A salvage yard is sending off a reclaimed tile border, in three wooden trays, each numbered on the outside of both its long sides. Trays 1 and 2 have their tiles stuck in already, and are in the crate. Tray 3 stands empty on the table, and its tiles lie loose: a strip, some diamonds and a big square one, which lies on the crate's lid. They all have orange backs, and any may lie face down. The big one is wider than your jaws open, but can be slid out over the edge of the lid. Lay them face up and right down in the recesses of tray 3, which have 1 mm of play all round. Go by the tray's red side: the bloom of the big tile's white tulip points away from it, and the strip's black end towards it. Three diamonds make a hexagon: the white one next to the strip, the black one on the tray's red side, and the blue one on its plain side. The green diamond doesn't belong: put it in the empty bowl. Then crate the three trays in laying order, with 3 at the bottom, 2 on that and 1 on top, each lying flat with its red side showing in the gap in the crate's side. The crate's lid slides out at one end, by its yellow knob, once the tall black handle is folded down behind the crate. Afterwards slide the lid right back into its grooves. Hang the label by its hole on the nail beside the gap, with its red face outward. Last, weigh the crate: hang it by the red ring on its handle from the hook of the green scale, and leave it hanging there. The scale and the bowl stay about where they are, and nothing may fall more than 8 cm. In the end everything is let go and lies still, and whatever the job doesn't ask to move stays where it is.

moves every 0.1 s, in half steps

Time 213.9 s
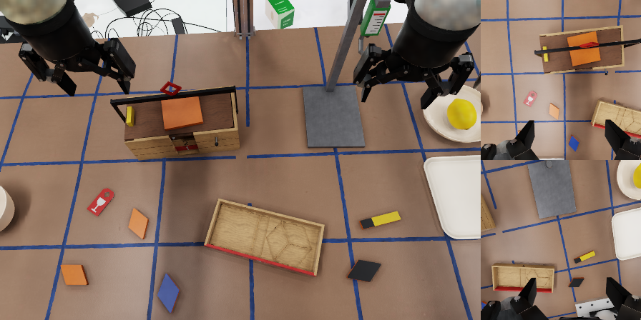C565 R557613328501600495598498480089 L435607334499600501600501501088

R501510493500502500484 L501508493500500500483
R503518485500504500484 L503516485500502500483
R504526477500506500484 L504522477500502500483
R503530471502508499490 L505524472
R503534469502508499495 L505526468500504500494
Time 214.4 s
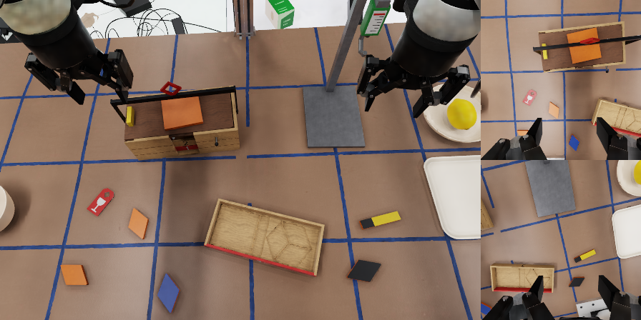C565 R557616326501600495598498478073 L436610332499600501600501500071

R503536469502508499500 L507528467
R505536468502508499500 L507530467500506500500
R505538468500508500500 L507530467
R504528475500506500500 L504522475
R504528475501508502500 L504522475
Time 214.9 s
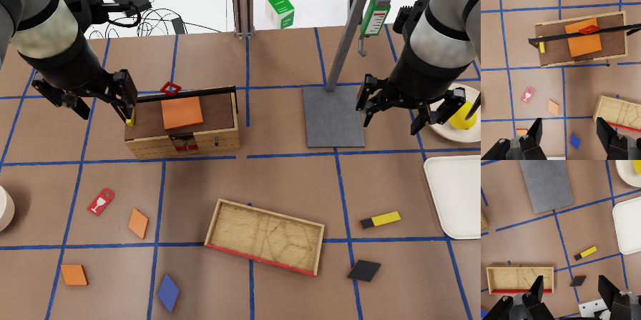C565 R558621321501600495597498475073 L436614327499600500600501498071

R504530475501508502500 L504522473502504499500
R504532473503508501500 L504526470
R504534470502508499500 L506528469502504499500
R503536469502508499500 L507528467500506500500
R505536468502508499500 L507530467
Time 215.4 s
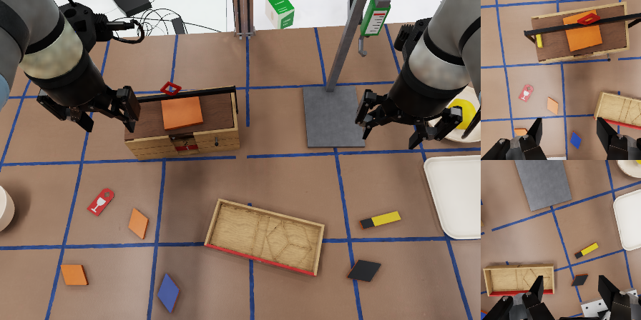C565 R558625318501600496596498471073 L437618323500600501600500496071

R505536468500508500500 L507530467
R505538468500508500500 L507530467500504500500
R504528475500508500500 L504522475
R504528475500508500500 L504522475
R504530473502508499500 L504522475502504499500
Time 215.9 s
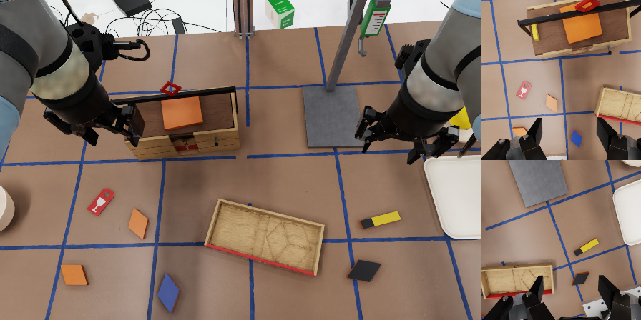C565 R559631313501600496594498467073 L438623318500600500600500494071

R504532470503508501500 L505526472
R504534470503508501500 L506528469502506499500
R505536468503508501500 L507528467
R503536469500508500500 L507530467
R503538469500508500500 L507530467500504500500
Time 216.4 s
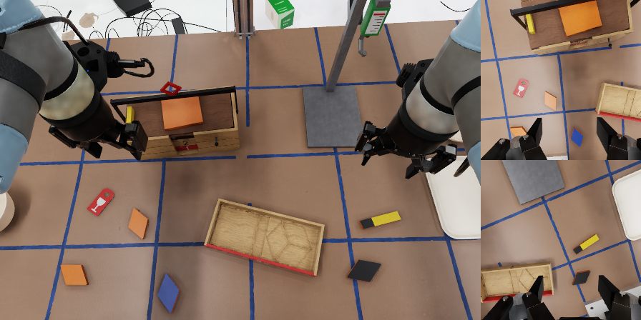C565 R559636309500600497593498464073 L438627314500600501600500492071

R503538469500508500500 L507530467
R504530475500506500500 L504522475500504500500
R504528475502508499500 L504522475
R504530475502508499500 L504524475500504500500
R504532473502508499500 L505526472
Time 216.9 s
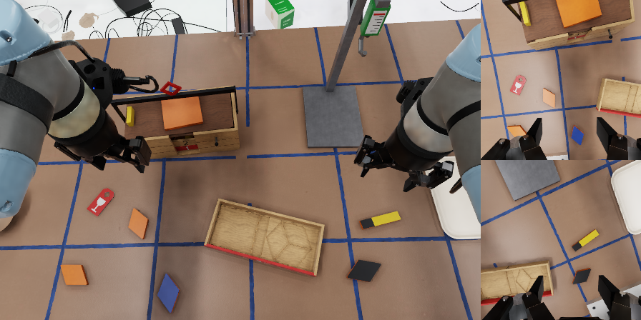C565 R560641304500600497592498460073 L439631309500600500600500491071

R504534470502508499500 L506528469500506500500
R505536468500508500500 L505528468
R505536468500508500500 L505530468
R505538468501508502500 L505530468501506502500
R505538468503508501500 L507530467
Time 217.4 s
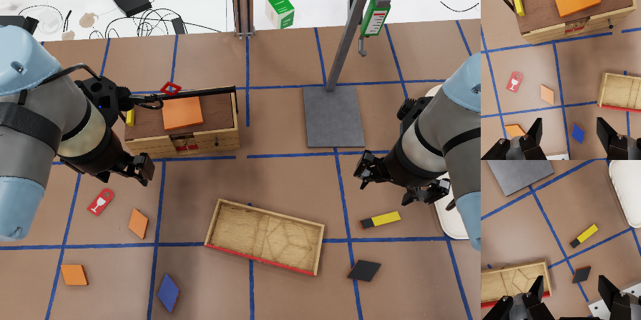C565 R560646300500600497590498457073 L440636305500600500599500488071

R503528476503508501500 L504522475
R503528476502508499500 L504522475
R504530473500508500500 L504524475502504499500
R504532473500508500500 L505526472
R504536470500508500500 L506528469
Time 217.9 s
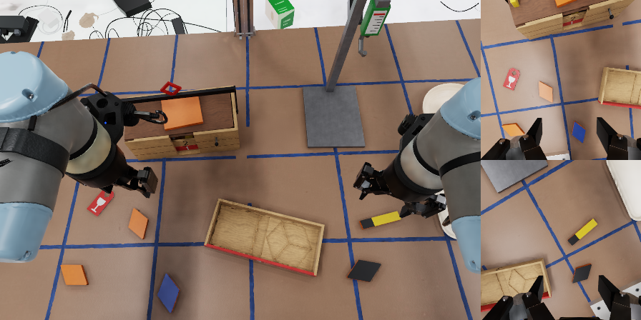C565 R561651296500600497588499453073 L440640301499600500599501487071

R505536468500508500500 L507530467502504499500
R505536468502508499500 L507530467
R505538468502508499500 L507530467500506500500
R505538468502508499500 L507530467
R504530475502506499500 L504522475
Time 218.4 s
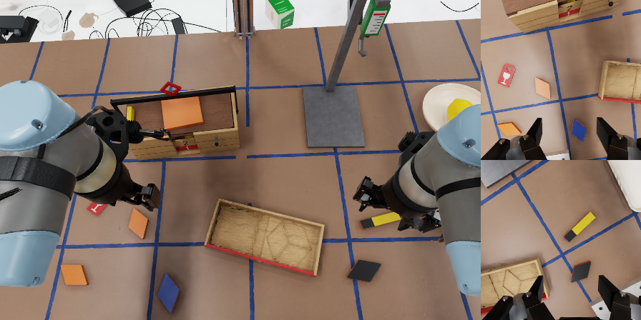C565 R561657291500600498586499450073 L441644296500600500599500485071

R504528475500506500500 L504522475
R504530475500508500500 L504524475500504500500
R504532473500508500500 L505526472
R504534470501508502500 L506528469
R503536469503508501500 L505530468500504500500
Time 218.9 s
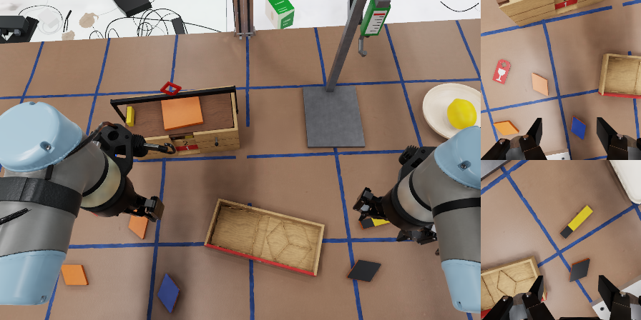C565 R562661287500600498585499447073 L442648292500600500599500483071

R503536469503508501500 L505530468
R503538469502508499500 L505530468500506500500
R503538469502510499500 L505530468
R504530475500508500500 L504524475
R504526477500506500500 L504524475
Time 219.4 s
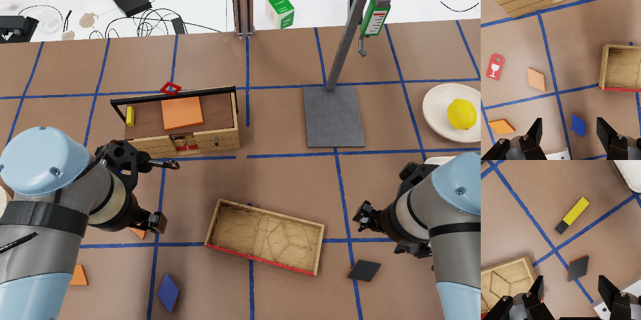C565 R562667282500600499582499443073 L442653287500600500598500481071

R503522480 L505524472502504499500
R504520482500504500500 L506528469
R502520483500506500500 L507530467502506499500
R502522483 L507532467
R502522483 L506532465
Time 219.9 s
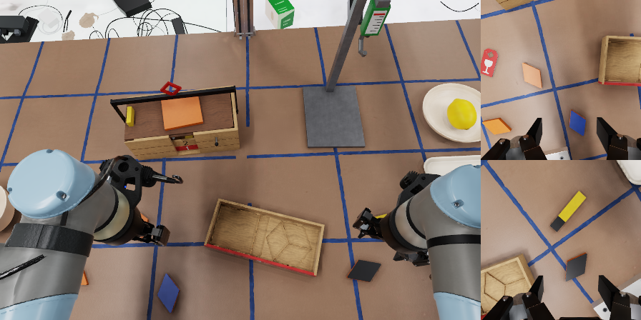C565 R563670279500600499581499441073 L443657282500600500598500479071

R502522483502506499500 L506532465500506500500
R502520483 L506528469
R502518483 L506528469
R502518483502504499500 L506530469
R504520482500504500500 L505532468500504500500
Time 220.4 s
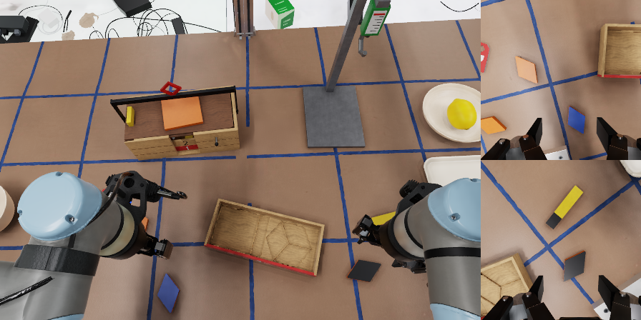C565 R563673277500600499580499440073 L444661278500600500597500477071

R504520482500506500500 L506532465
R504522482 L506532465500506500500
R504522482 L506532465
R502522483501506502500 L506534465
R503520485 L506530469
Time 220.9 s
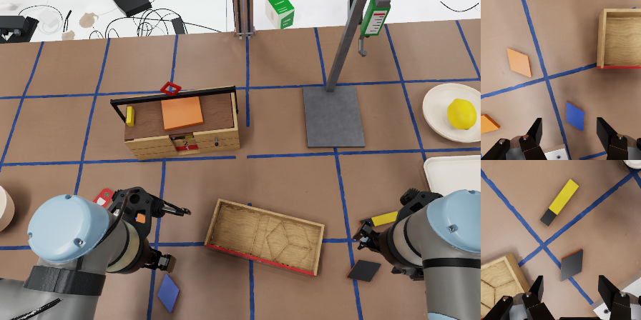C565 R564676274500600499578500438073 L445667272500600500597500475071

R502524487 L506530469502504499500
R502530487 L506530469
R500534488502504499500 L505530468502504499500
R500540488 L505532468500506500500
R500542488 L507532467
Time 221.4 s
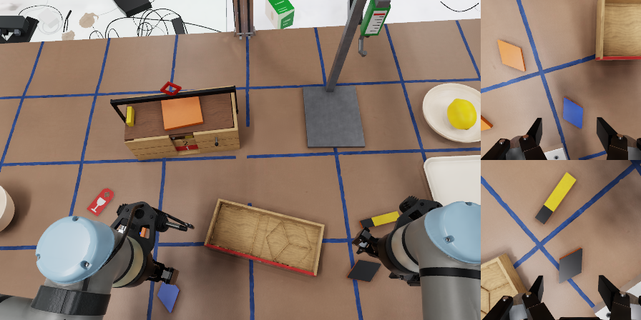C565 R564680272500600500577500436073 L445671267500600500596500473071

R503542489 L507534467
R501542490500504500500 L505532468500504500500
R501538490 L504530470
R502534492 L504526475500504500500
R501524493 L503526480
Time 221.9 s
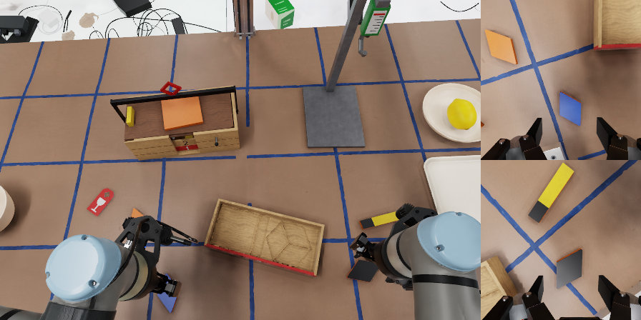C565 R564686271500600500576500435073 L446676262500600499596500471071

R500516496 L503526485
R501508497 L503526489
R501504497 L502526492
L502524495
L502522495
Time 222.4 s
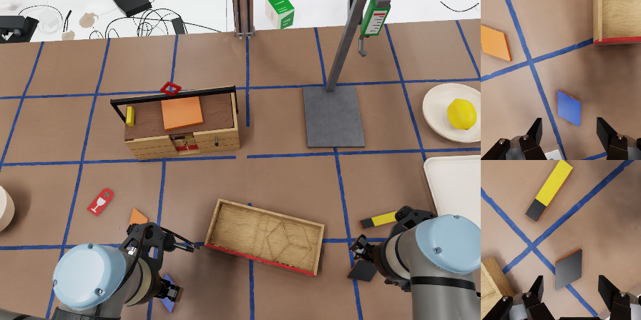C565 R564688270500600500576500435073 L446680261500600499595500470071

L502520495
L502518495
L500516496
L501514497
L501512497
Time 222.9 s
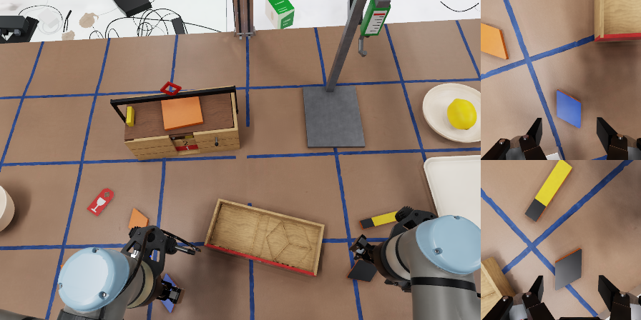C565 R564688270500600500576500435073 L446683260500600499595500470071

L501512497
L501510497
L501510497
L501508497
L502508499
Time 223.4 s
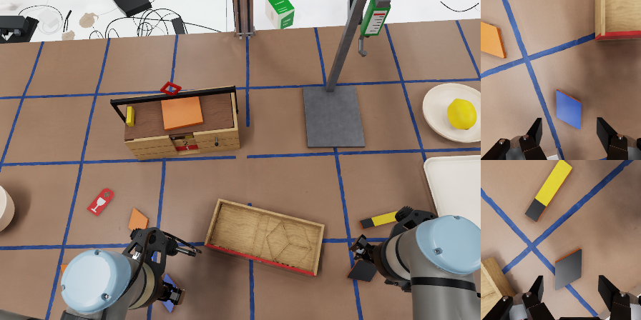C565 R564688270500600500576500435073 L447684259500600499595500470071

L502508499502502499500
L502508499
L502508499
L501508497
L501508497
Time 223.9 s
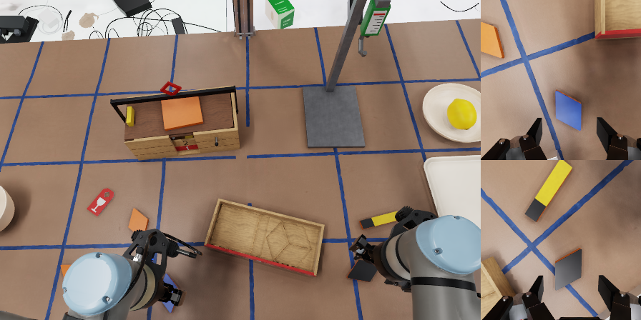C565 R564688270500600500576500435073 L447685259500600500595500470071

L501508497
L502508499
L500506500
hold
hold
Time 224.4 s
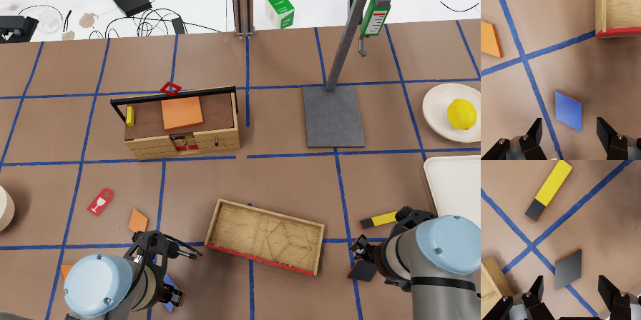C565 R564688270500600500576500435073 L447687259500600500595500469071

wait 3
R498508501
R498516501
R498522501
R499526498
R499526498
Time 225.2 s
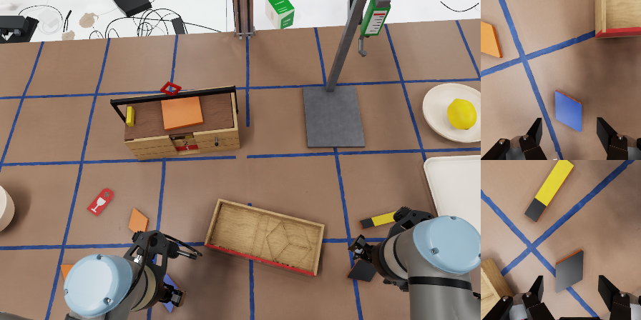C565 R564690271500600500576500435073 L447687259500600500595500469071

R498526496
R498524496
R499520498
R499518498
R499516498
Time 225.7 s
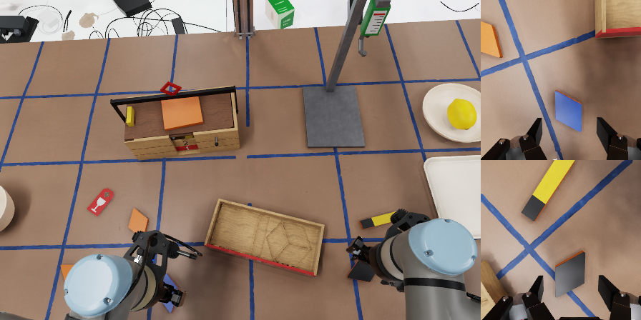C565 R564693270500600500576500435073 L447687259500600500595500469071

R499516498
R499516498
R499514498
R499512498
R499512498
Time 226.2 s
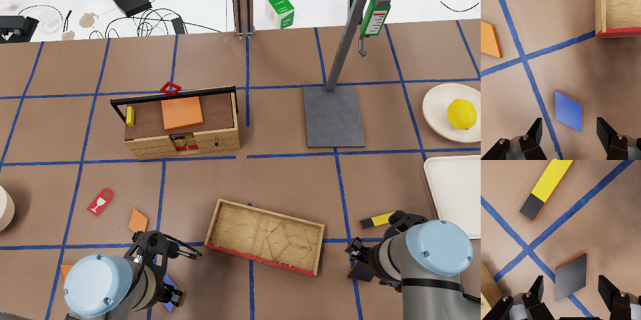C565 R564695270500600500576500435073 L447687259500600500595500469071

R499510498
R499510498
R499508498
R499508498
R499508498
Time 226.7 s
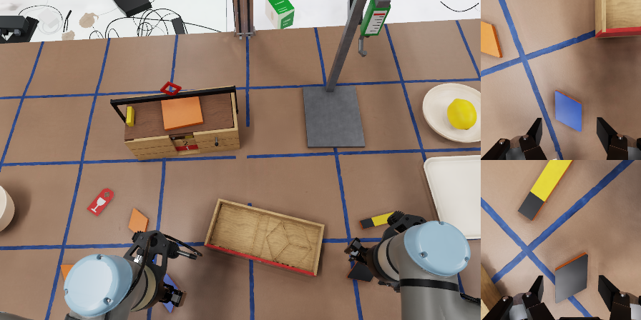C565 R564696270500600500576500435073 L447687259500600500595500469071

R502510499
R502510499
R502510499
R502508499
R500508500
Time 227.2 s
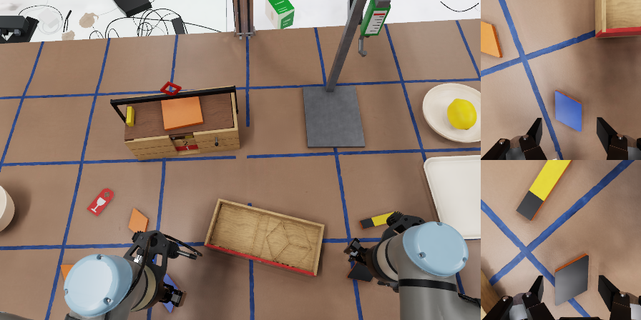C565 R564697270500600500576500435073 L447687259500600500595500469071

R499506498
R499504498500500500460
R499504498500500500460
R499502498500500500460
hold
